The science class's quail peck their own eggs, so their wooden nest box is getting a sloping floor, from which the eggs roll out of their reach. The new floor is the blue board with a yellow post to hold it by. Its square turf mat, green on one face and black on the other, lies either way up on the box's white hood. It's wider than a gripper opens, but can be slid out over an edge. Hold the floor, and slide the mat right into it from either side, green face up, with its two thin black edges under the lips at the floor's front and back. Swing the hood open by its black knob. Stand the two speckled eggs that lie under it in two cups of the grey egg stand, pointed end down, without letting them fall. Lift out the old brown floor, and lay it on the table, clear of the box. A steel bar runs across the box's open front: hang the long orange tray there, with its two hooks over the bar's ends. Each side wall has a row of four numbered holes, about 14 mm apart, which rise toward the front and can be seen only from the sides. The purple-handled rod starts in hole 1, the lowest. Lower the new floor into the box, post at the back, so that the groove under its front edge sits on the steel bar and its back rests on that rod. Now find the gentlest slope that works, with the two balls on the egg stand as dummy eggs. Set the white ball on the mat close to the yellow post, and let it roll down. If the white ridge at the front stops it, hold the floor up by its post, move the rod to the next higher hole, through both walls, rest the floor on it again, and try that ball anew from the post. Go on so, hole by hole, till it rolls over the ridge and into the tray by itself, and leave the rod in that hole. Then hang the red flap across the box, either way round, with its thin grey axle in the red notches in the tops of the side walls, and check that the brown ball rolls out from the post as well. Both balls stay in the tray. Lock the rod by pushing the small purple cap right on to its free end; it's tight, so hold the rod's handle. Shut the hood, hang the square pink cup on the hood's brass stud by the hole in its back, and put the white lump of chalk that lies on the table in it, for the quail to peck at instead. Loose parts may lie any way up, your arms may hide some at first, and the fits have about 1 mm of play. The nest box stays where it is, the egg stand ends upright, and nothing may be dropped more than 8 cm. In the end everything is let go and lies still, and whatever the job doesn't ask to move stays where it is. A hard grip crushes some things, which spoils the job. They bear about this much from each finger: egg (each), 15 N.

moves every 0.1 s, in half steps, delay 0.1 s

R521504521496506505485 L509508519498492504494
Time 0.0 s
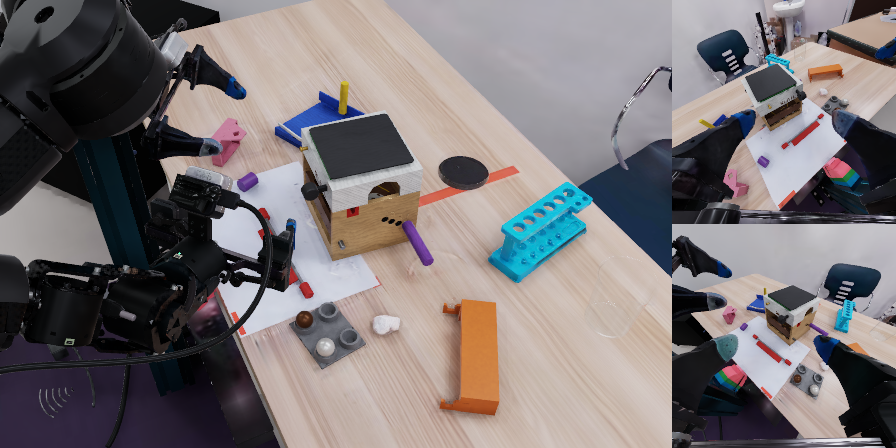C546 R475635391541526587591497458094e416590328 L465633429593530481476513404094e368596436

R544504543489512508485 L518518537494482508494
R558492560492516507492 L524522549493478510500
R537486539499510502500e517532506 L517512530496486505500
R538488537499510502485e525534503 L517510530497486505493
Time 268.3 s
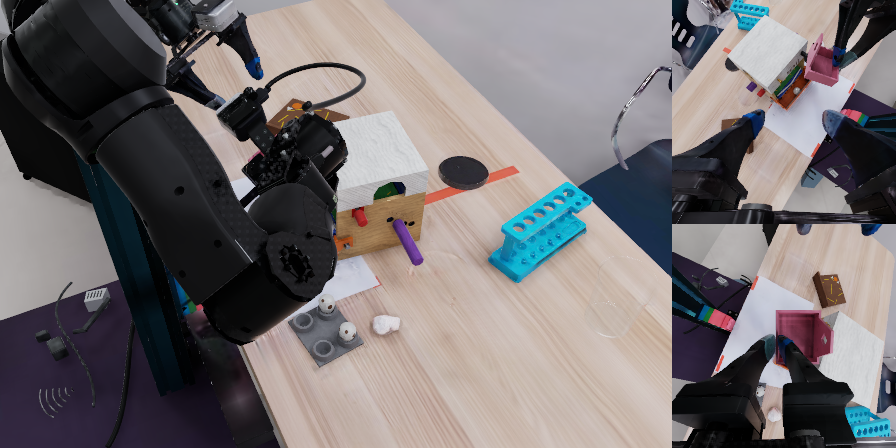C546 R474646419469574560571476566003e484599334 L466635446567566465447508416071e393570486

R488508534479522517498e524512544 L456510557495464497500
R491510529477522516498 L455502554495464497500
R488510530479522517498 L456498552495464497500
R488512530479520517498 L458498553495464497500e519460502
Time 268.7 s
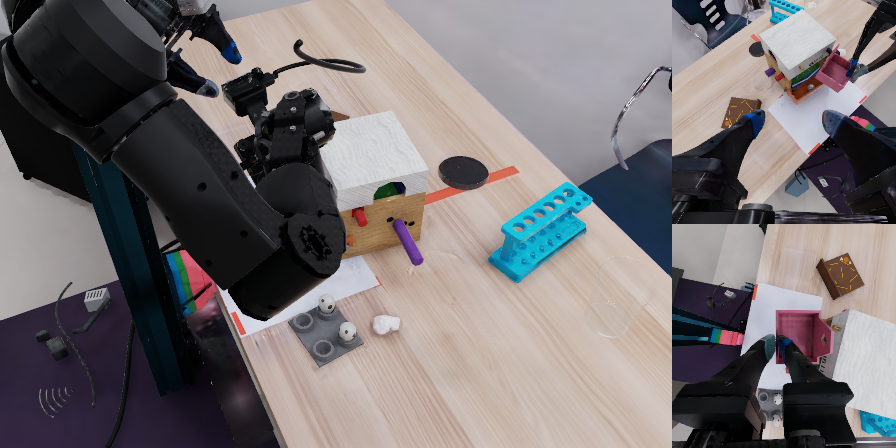C546 R471648425469579553583495555003e487603343 L460634457577560479471504405071e392562485

R488512530477520516498 L458498551494466495500e526466506
R492510527480520515498 L451506539493470501500
R493504519489512510498e489522528 L458512524495480506500
R495508520487514509498e486524531 L480506510498492504500
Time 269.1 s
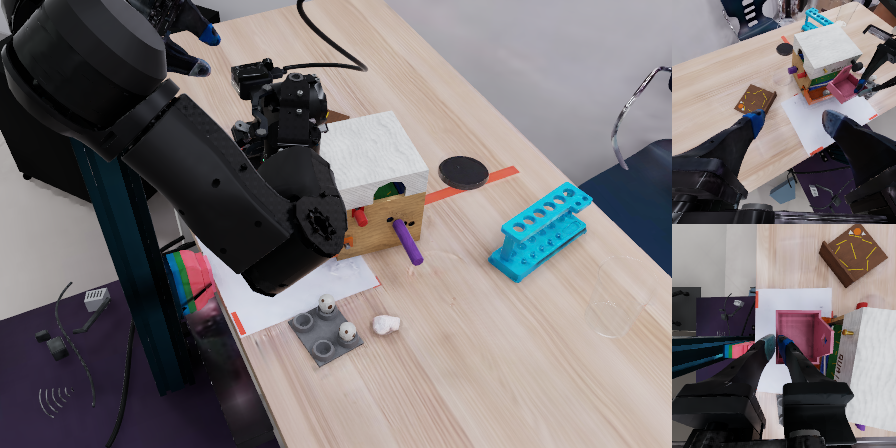C546 R469651430468583546590512543003e487607351 L454633466584555494493500400071e394557485

R489508524482518514498 L491504505
R489506519486514511498 L495504502e515496505
R503506512495506506498 L495502502e517496506
R511508510496504503498 L490506498
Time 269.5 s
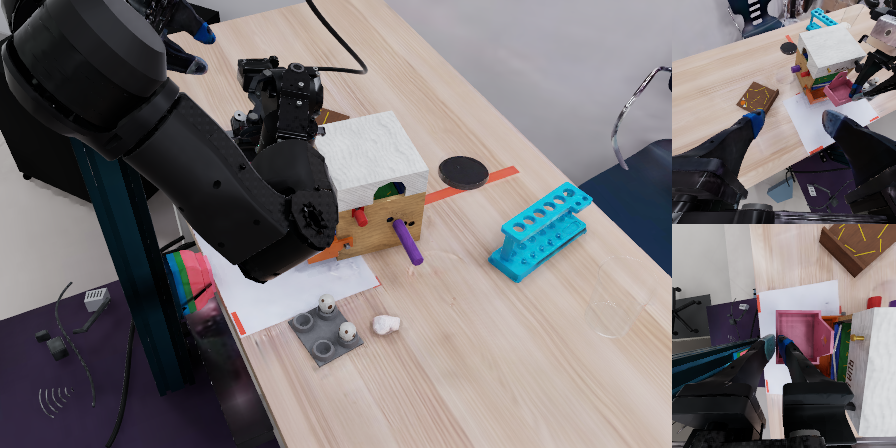C546 R468653433466585541592522533003e485610357 L453632467584554496496499400071e396556485

R514506509e492508512 L489508499
R513502510e490508511
R509508509499502502498
R510510507
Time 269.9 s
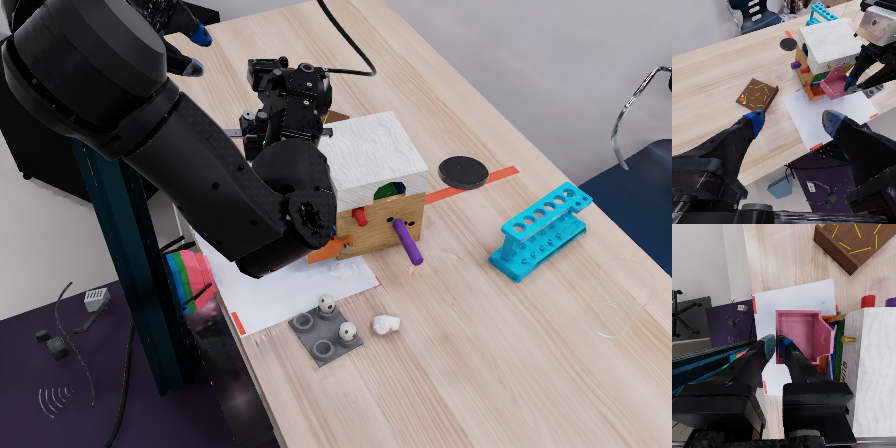C546 R470654435466585540593523530003e484611359 L452633467583556496496499400071e396556486

R506504505
R503500504
R500498504
R501498503
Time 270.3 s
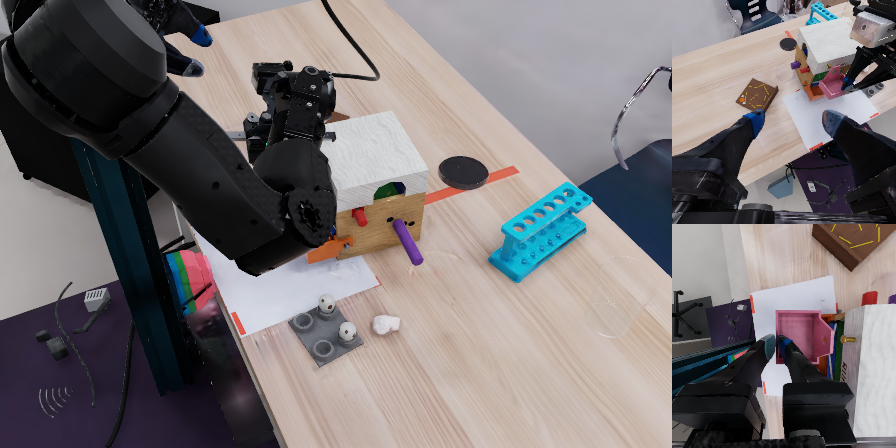C546 R471655435466585540593524530003e484611360 L452633466583556496496499400071e397556486

R501496503
R501496503
hold
R507500503
R514500507
R519500507
R516498508
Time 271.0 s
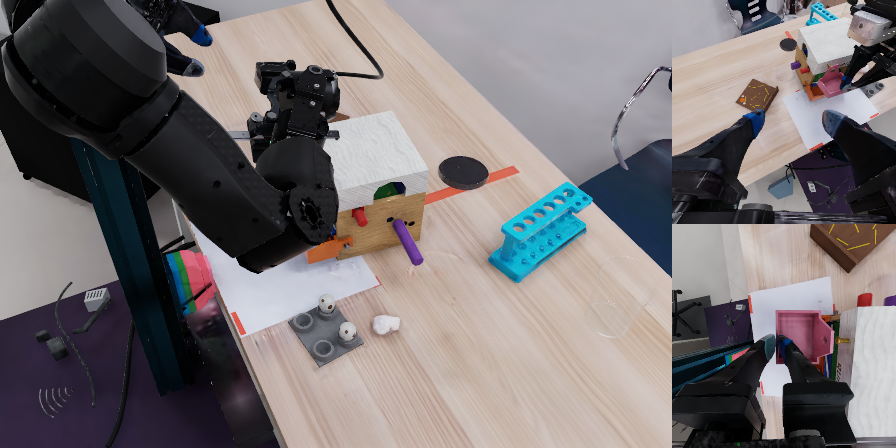C546 R473656436466585540592523530003e485611360 L452633467583556496496499400071e397556486

R509500504
R507500503
R505502503
R507502503
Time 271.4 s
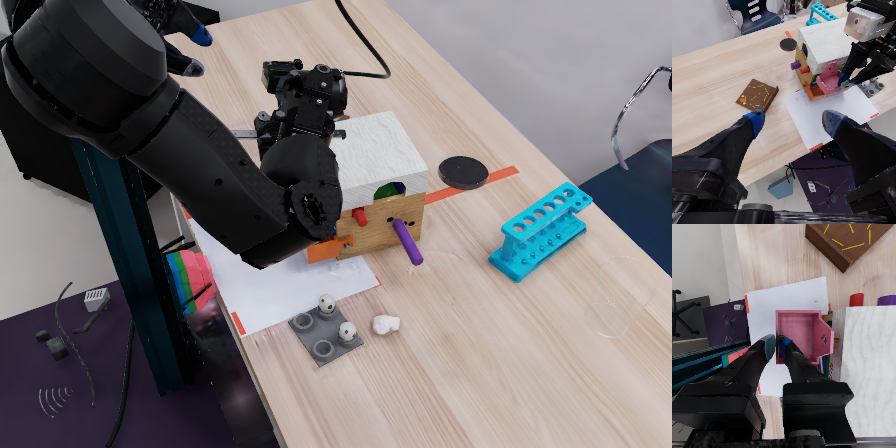C546 R475656436466585540593523530003e485611361 L452633467583556496496499400071e397556486

R505502503
R509500504
R511500505
R507498503
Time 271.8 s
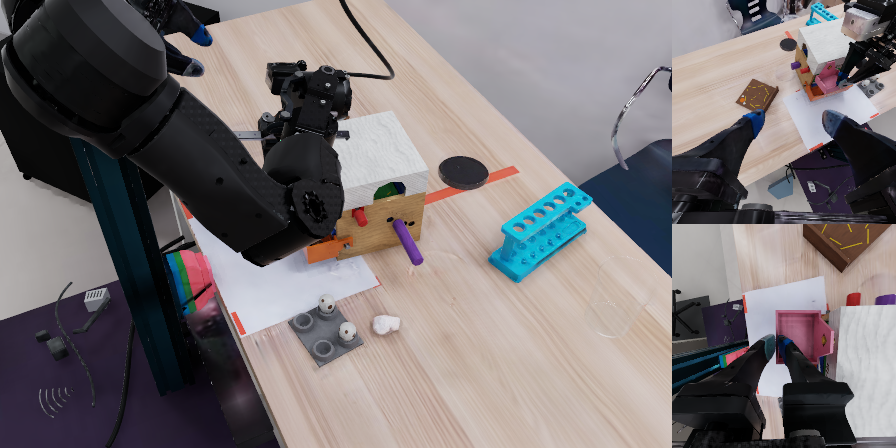C546 R476656437466585540593523530003e485610362 L452633467583556496496499400071e397556486

hold
hold
hold
R501502503505502494498
R503508504509504485498
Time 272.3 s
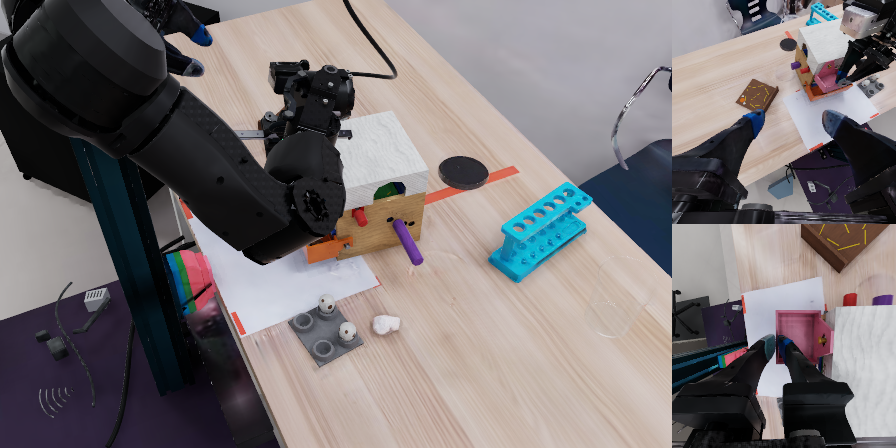C546 R477656437466585540593522530003e485610362 L452633467583556496496499400071e397556486

R504516500509504480498
R505516498508502477498
R504516495507500477498
R504516495506500478498
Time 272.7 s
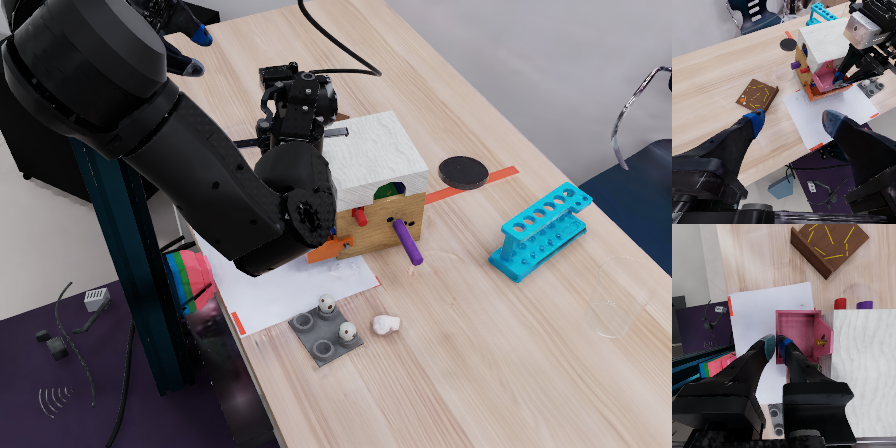C546 R477658438479586547595507530003e484611359 L452633467583556496496499400071e397556486

R502510496501502487498
R500506496
R500504496
R500504496
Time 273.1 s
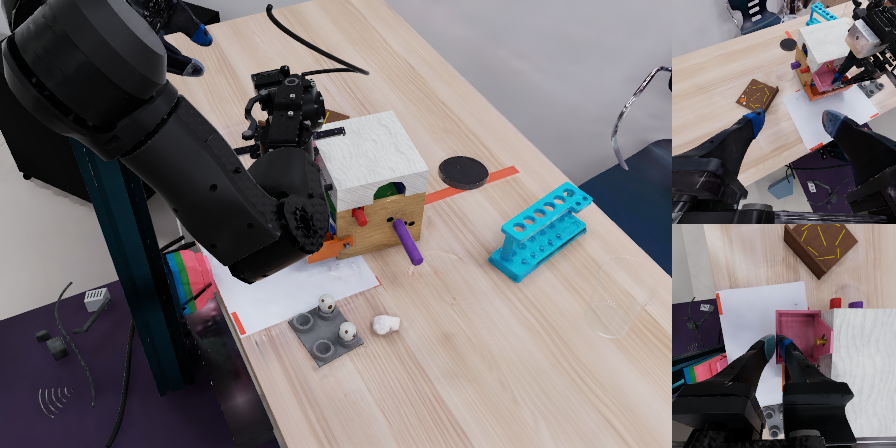C546 R478659438486586549595499530003e483612358 L452633467583556496496499400071e397556486

R500504496
R500504496
hold
R501502498500500500520
R500502500500500500520
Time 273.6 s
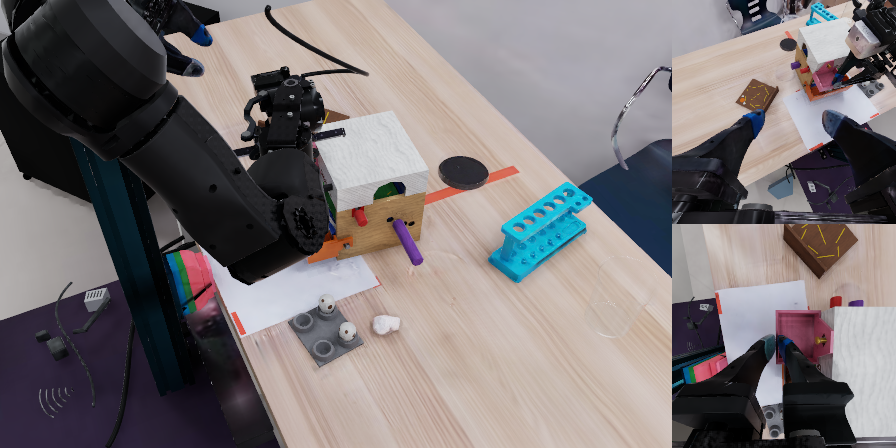C546 R478659438486586549596499529005e483612358 L452633467583556496496499400071e397556486

R498500499500500500513
hold
hold
hold
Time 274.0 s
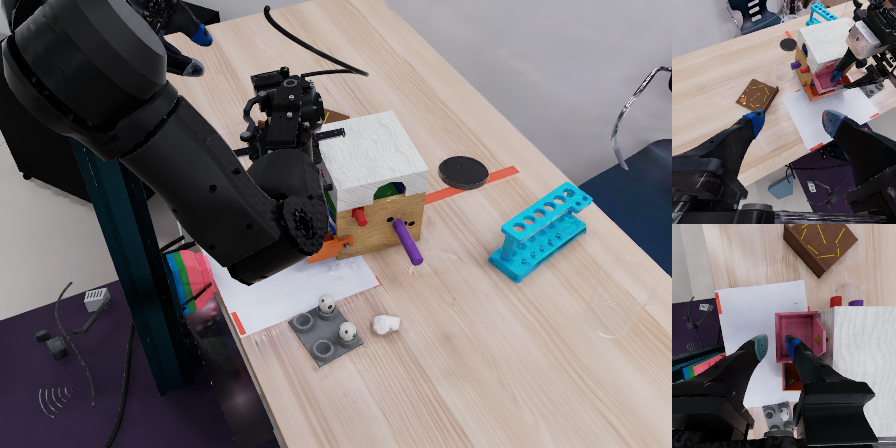C546 R478659438486586549596499529021e483612357 L452633467583556496496499400071e397556486

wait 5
R506472483
R512442466
R521442464500514500500
R528456469501526498500
R525472465499534502506
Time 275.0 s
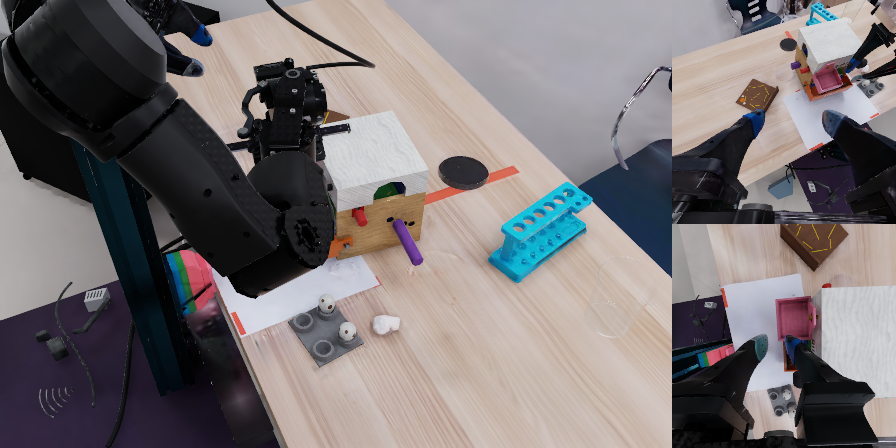C546 R481652431489587548597499523021e484609351 L452633467583556496496499400071e397556486

R522480462498536504506
R522482462498536504507
R521482464498536504500
R521482464498538504505e480500471
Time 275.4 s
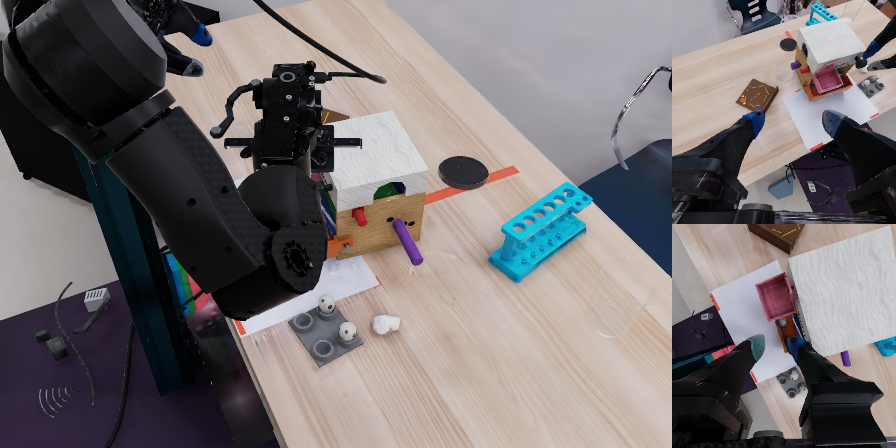C546 R486648423501588548600500497029e482608344 L452633467583556496496499400071e397556486

R523482464498538504500e481500474
R524482463497538501505
R526482464497536501500
R524486463497536501505
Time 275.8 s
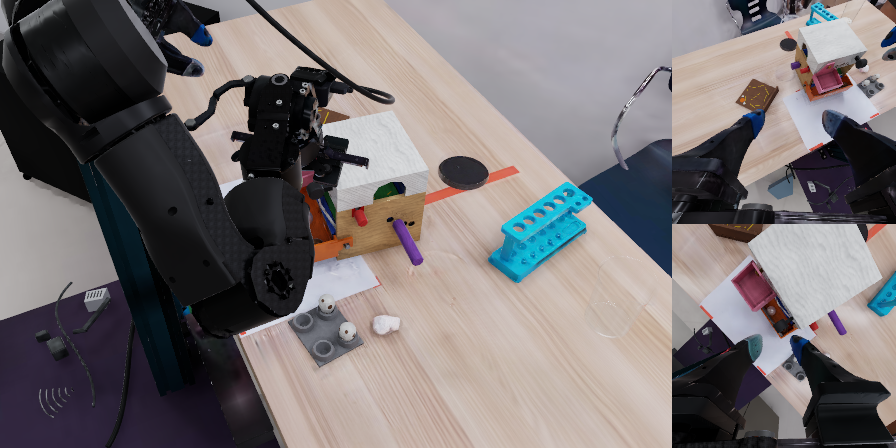C546 R491644415512589544595502470035e479607338 L452633467583556496496499400071e397556486

R526490464497538501500
R524506463496538503500
R526518464499538502500
R525536461496536503500
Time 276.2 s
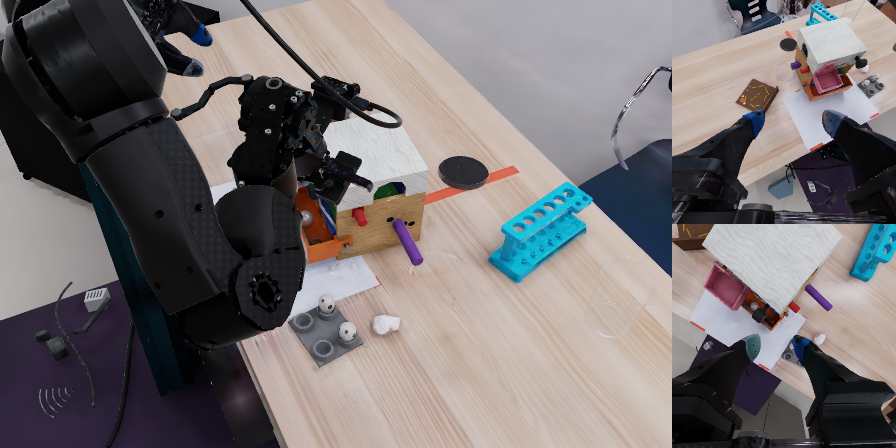C546 R496644408523590538584502445039e476606334 L452633467583556496496499400071e397556486

R526548459496538503500
R527556457496540503500
R525558456495538502500
R527556457495538502500e453528507
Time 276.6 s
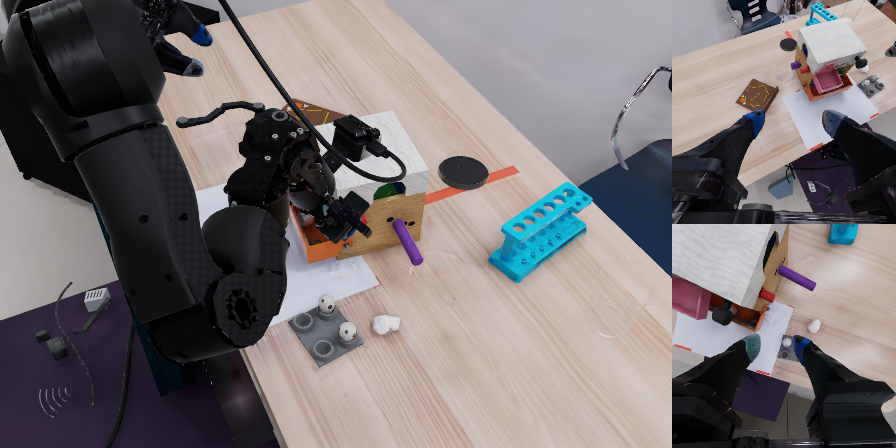C546 R501653400531591529566502425039e471607332 L452633467583556496496499400071e397556486

R525554461496540503500e445536514
R521558459497540505500
R521556459497538505500
R514534474498524504500
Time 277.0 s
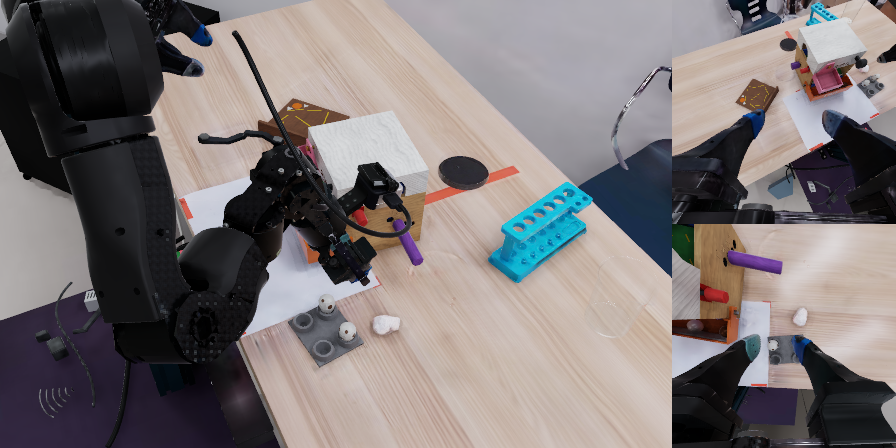C546 R506664392536591518544500410039e463612334 L452633467583556496496499400071e397556486

R511530481498522504500e464524525
R514532480499524502500e456530533
R509536476498524504500
R506524483498516504500
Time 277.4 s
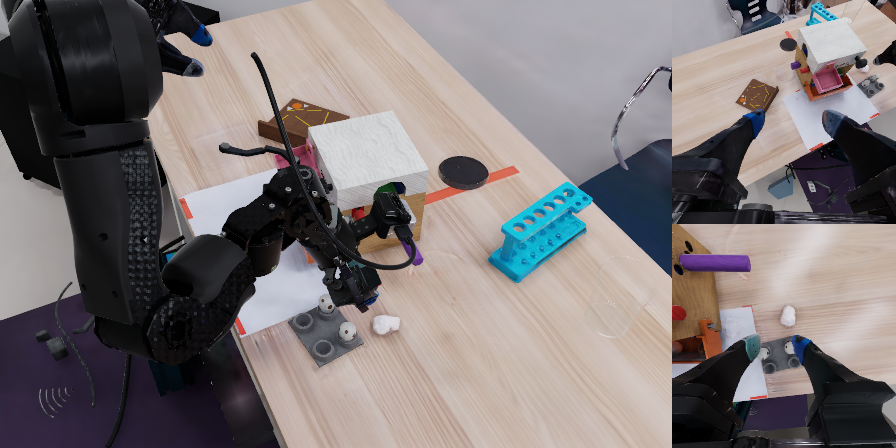C546 R509670387537592511529500404039e457616338 L452633467583556496496499400071e397556486

R510518493500510500500
R511518496500506500500e476518528
R508518497499506502500e474518532
R504518497501506503500
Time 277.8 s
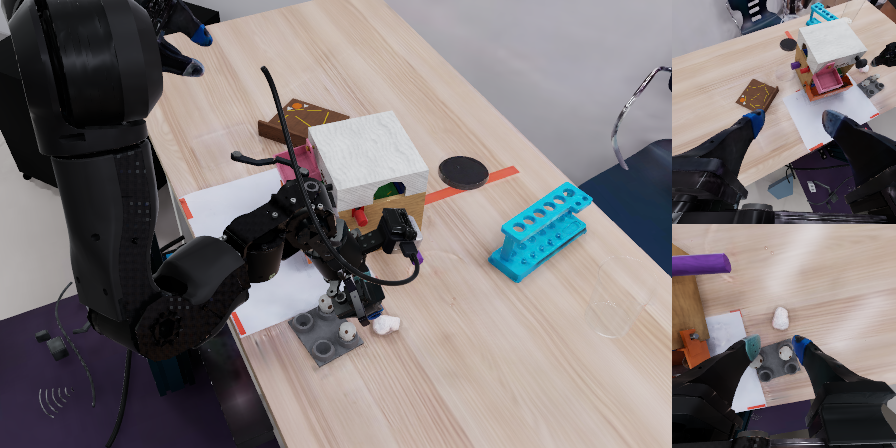C546 R511673385538592508523499403039e454618341 L452633467583556496496499400071e397556486

R504518497501504503500
R506516496
R504514500502504501500e484510525
R506510501e483512527
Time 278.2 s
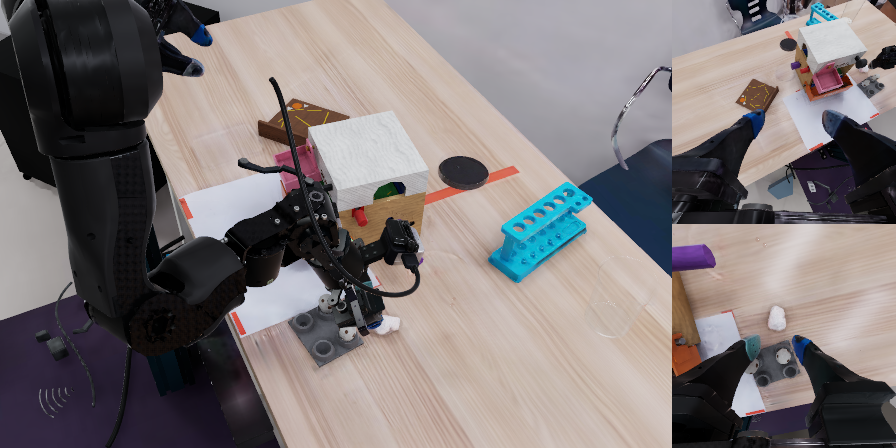C546 R511677384538592506520498402039e453619344 L452633467583556496496499400071e397556486

R499506502
R498504499
hold
hold
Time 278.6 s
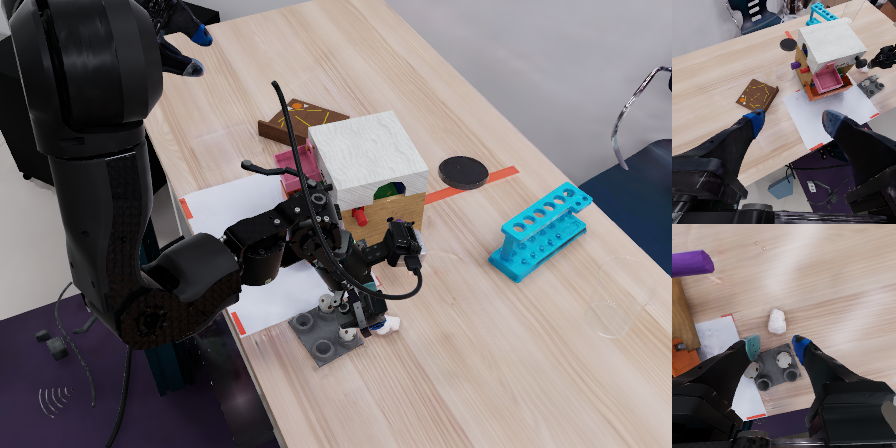C546 R512677384538592506519499402039e451620347 L452633467583556496496499400071e397556486

R507514503
R514524504499502502500
R517522506
R515516509
R512512508e499506522
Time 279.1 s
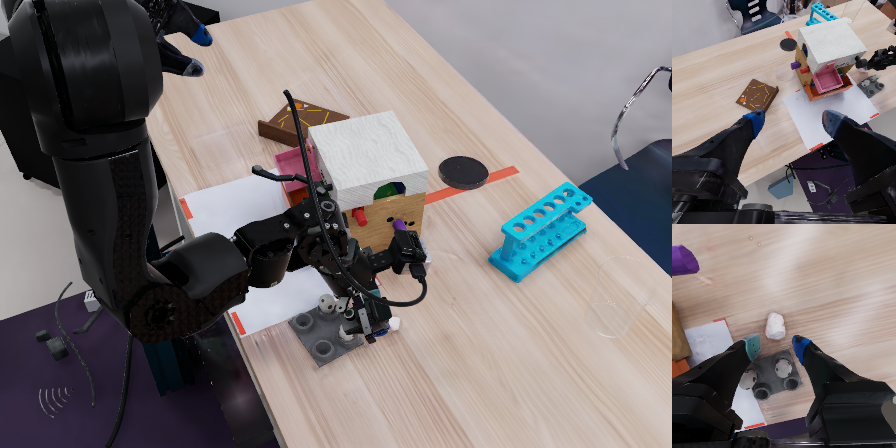C546 R514682384537593505518498402039e452621349 L452633467583556496496499400071e397556486

R508512506e497506521
R509512504
R510512502
R512510503
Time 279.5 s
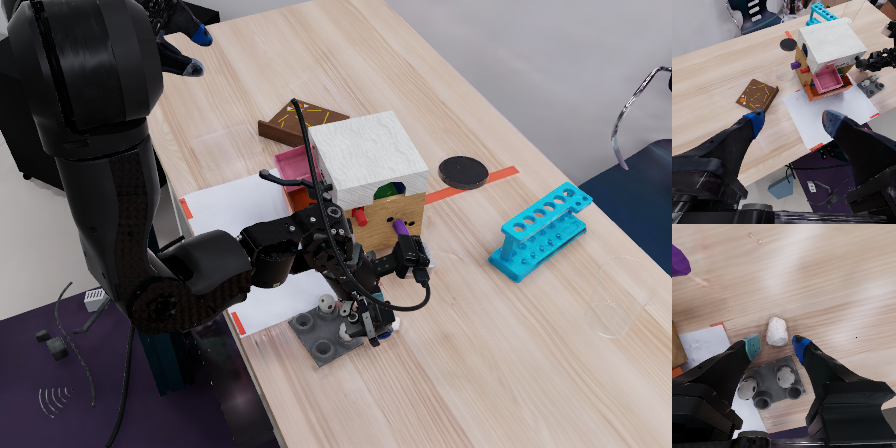C546 R515684385536593505518498402039e452622352 L452633467583556496496499400071e397556486

R509508504
R505502504503502499493
R503500504503502499493
R503498504503500499486
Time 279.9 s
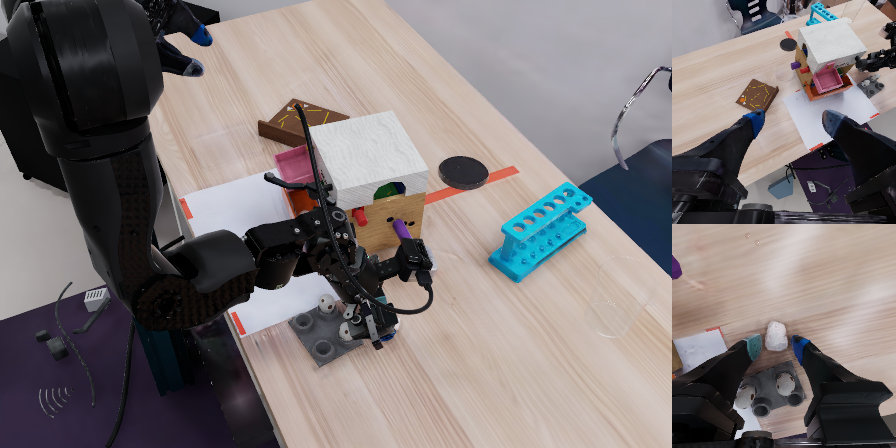C546 R516686385537593505518498402035e453622353 L452633467583556496496499400071e397556486

R503498504502500501486
R501498503502500501486
R501500503502500501486
R501500503500500500493
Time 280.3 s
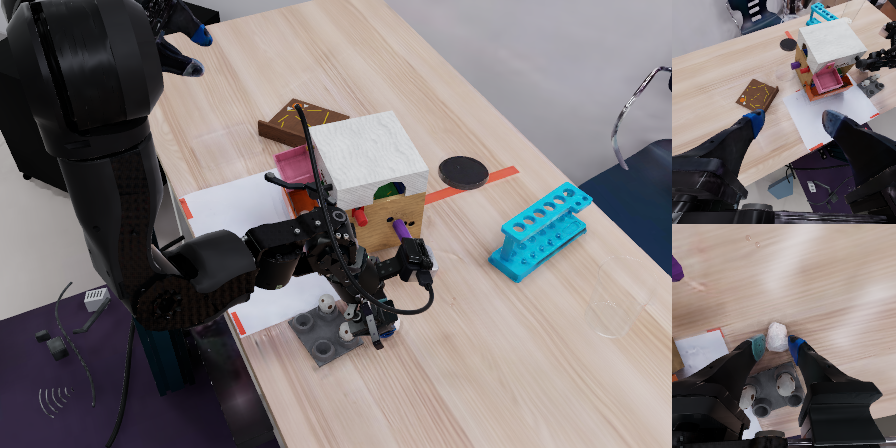C546 R516686385537593506518499402027e453622353 L452633467583556496496499400071e397556486

R502500501500500500493
R502500501500500500493
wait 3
R503468495
R503438488500498500490
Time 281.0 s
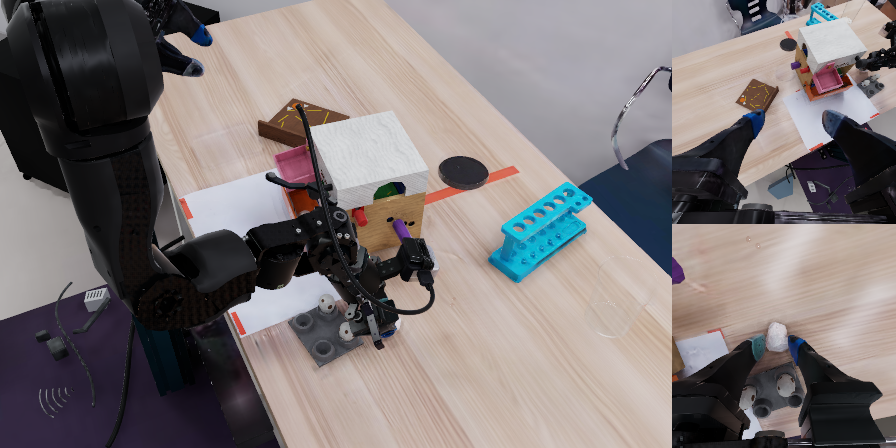C546 R516685385536593506518499402027e454622352 L452633467583556496496499400071e397556486

R517418464500492496490
R523416442500488496490
R506424468498482495490
R488432507498476495490
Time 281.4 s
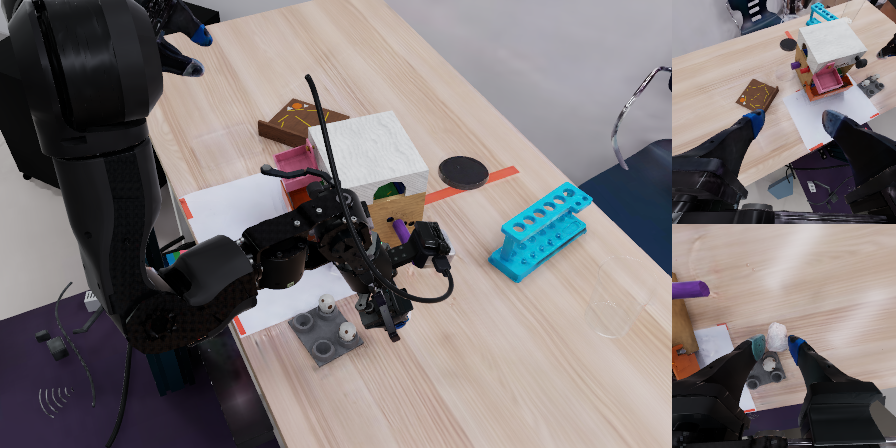C546 R519670378536593508523499403027e454619344 L452633467583556496496499400071e397556486

R467450542501472498490
R466462550500474496490
R460468557500476496490
R460468557500478496490
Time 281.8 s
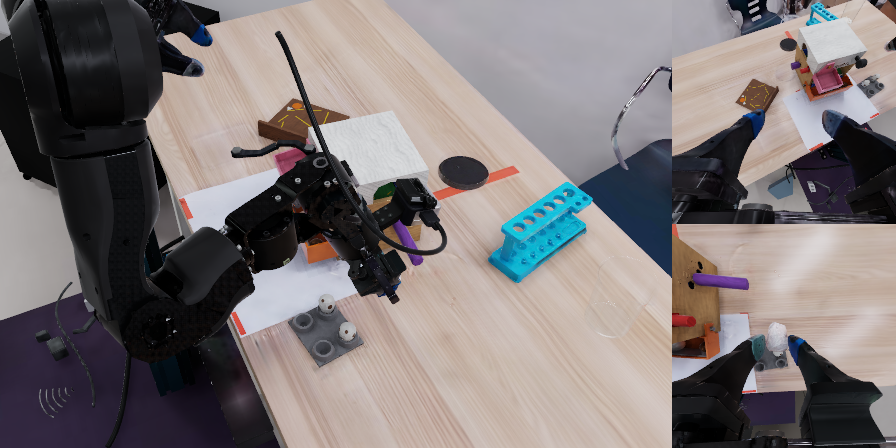C546 R514660386536592514540498408027e455618341 L452633467583556496496499400071e397556486

R463466560501478494490
R468464560502478492490
R480476537502486496490
R480476537503488495490
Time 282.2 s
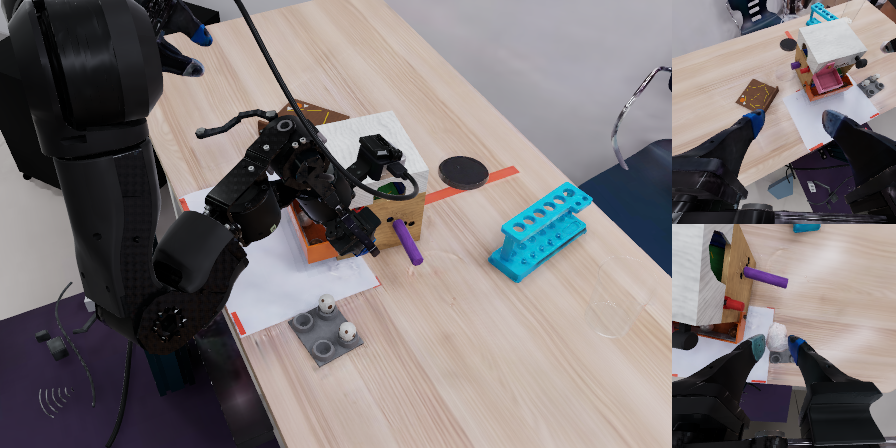C546 R506655397536591519553497415027e455619343 L452633467583556496496499400071e397556486

R474470547502484492490
R461464564505478494490
R465464561506480492490
R468464560504480491490
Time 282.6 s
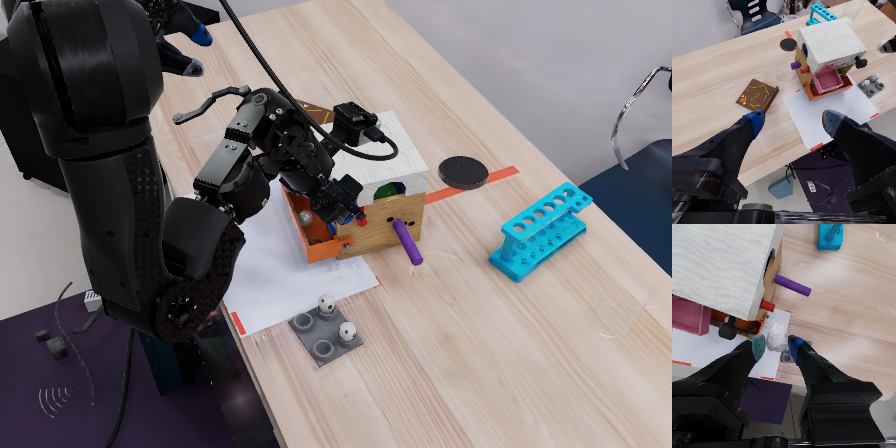C546 R500650406537590525563495422027e456620347 L452633467583556496496499400071e397556486

R465466561504482491490e513508533
R466480564504486491490
R465496565504488495490
R467506562502490496490
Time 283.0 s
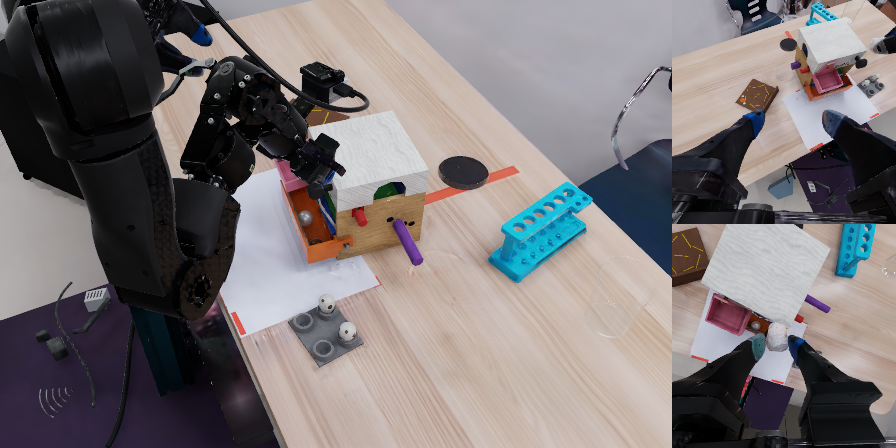C546 R493645419539587532571494430027e457622354 L452633467583556496496499400071e397556486

R472512560502494496490
R474516556502496496490
R478516547501496498490e479504536
R482512538e482502529
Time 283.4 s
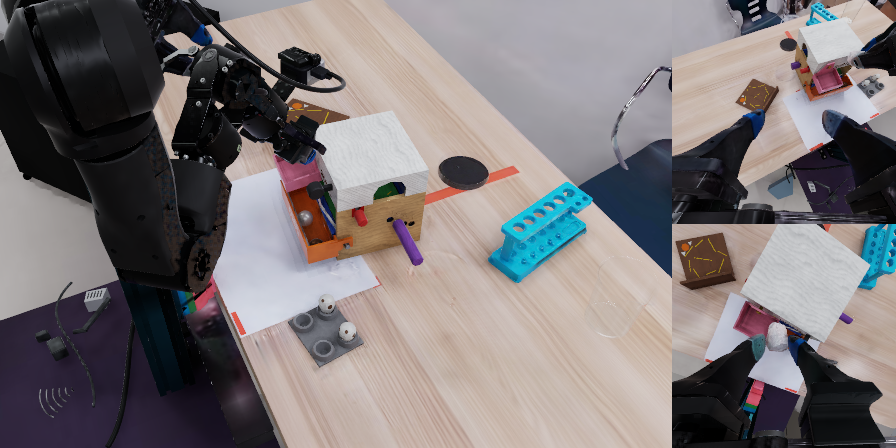C546 R488647430539585534574493433027e456623362 L452633467583556496496499400071e397556486

R486510525
R489514515499498497490
R494514513
R492516512
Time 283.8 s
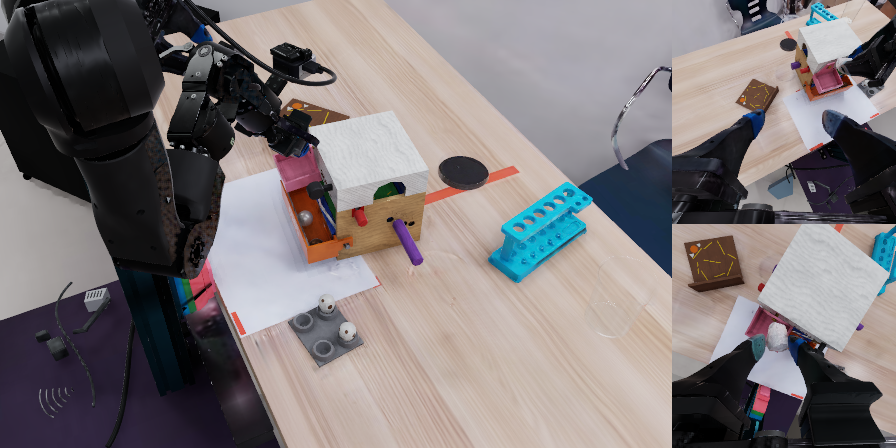C546 R486649435539585535575493434027e454623366 L452633467583556496496499400071e397556486

R493514510
R492514507
R492512507
R492512507
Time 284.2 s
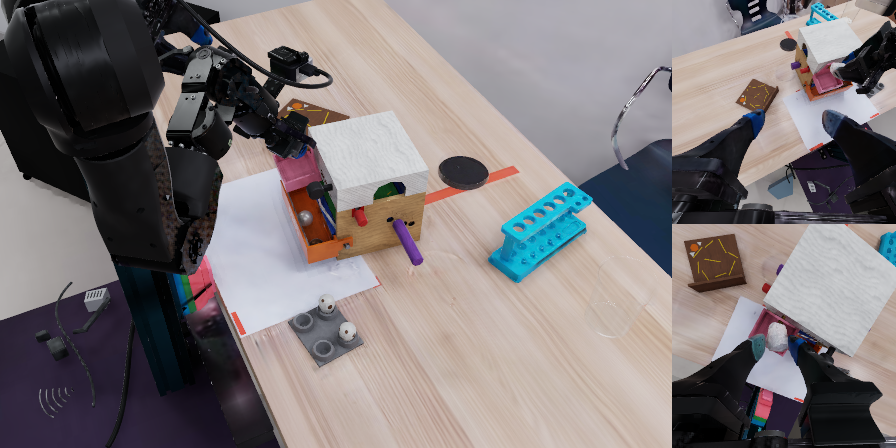C546 R485652437539585535575492435027e453623368 L452633467583556496496499400071e397556486

R494510508
R496506503
R497502501
hold
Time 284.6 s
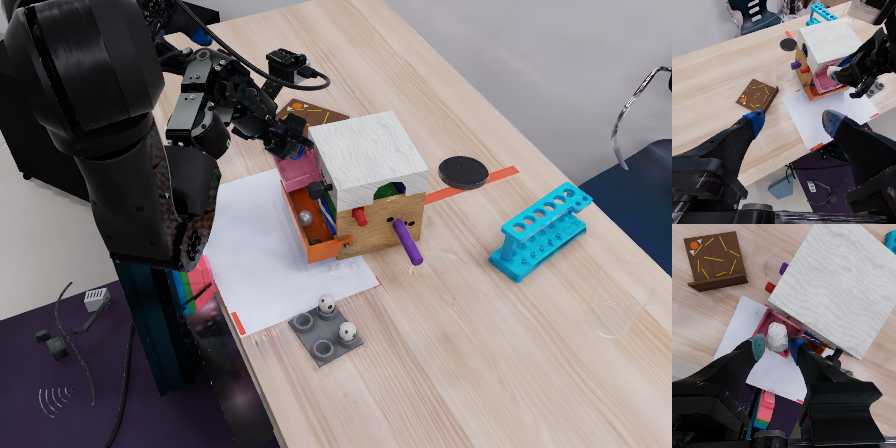C546 R484653439539585535575492435027e452623368 L452633467583556496496499400071e397556486

hold
R498510499504498497490
R500518500504498495490
R495526496
R497516496499500497490
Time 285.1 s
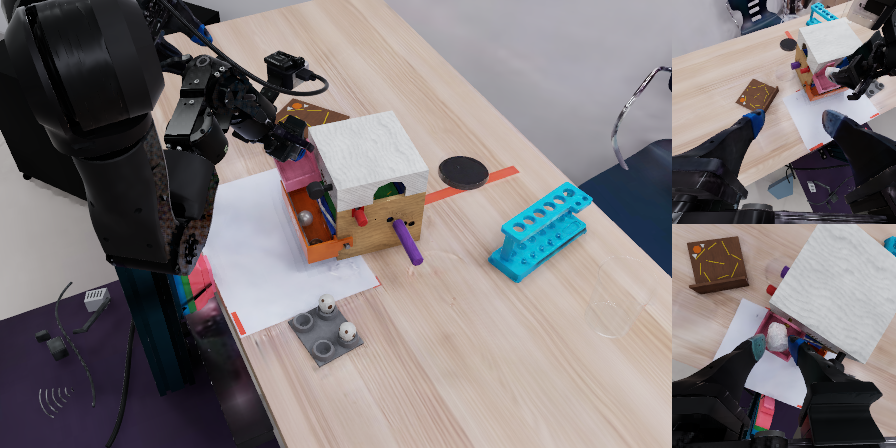C546 R484655439541583538576492435027e452623367 L452633467583556496496499400071e397556486

R497514496
R499516497502500496490
R499518497
R495520496501498498490
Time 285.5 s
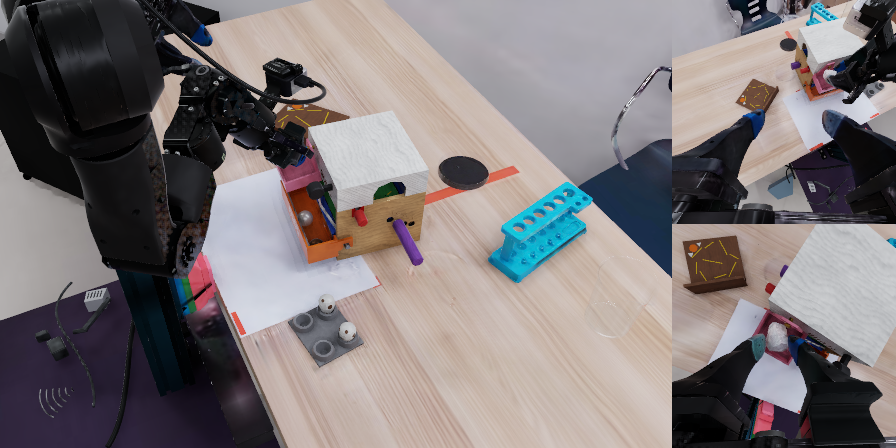C546 R484657439543582539576491435027e451623366 L452633467583556496496499400071e397556486

R497512496
R496508494
R498504499
R498504499
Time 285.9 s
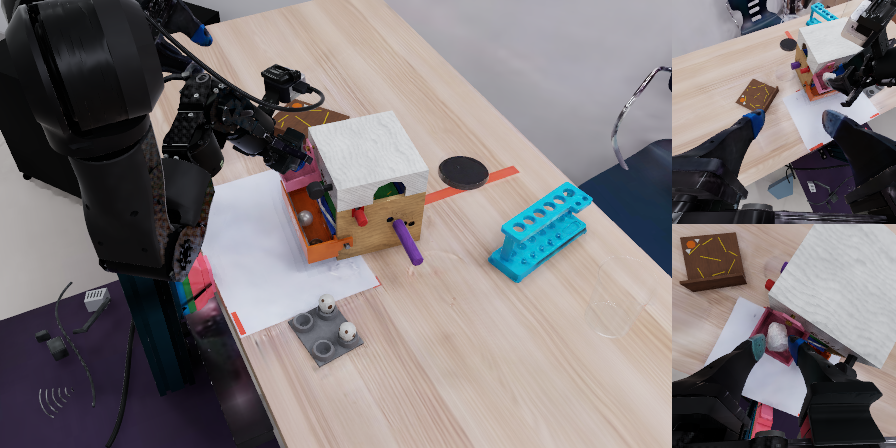C546 R484659439544581539576490436027e451624365 L452633467583556496496499400071e397556486

R496502498
hold
hold
R501502498500500500514
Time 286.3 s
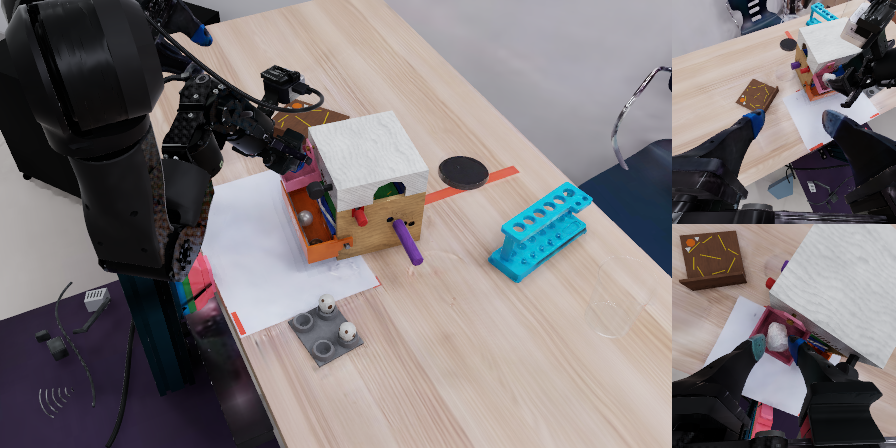C546 R484659439543581539576490436027e451624365 L452633467583556496496499400071e397556486

R501502498500500500509
R500500500500502500505
hold
hold
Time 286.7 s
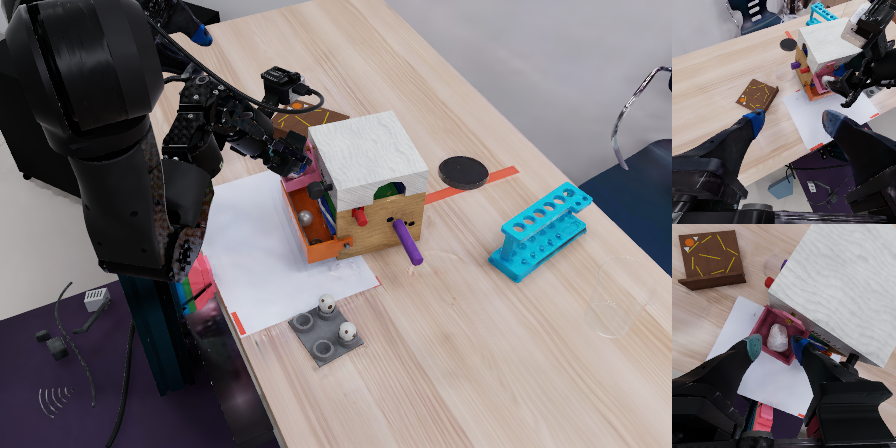C546 R484659439543581539576491435036e451624365 L452633467583556496496499400071e397556486

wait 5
R499466493
R497432488502500501500
R516416466519500507507
R537422440529500514507
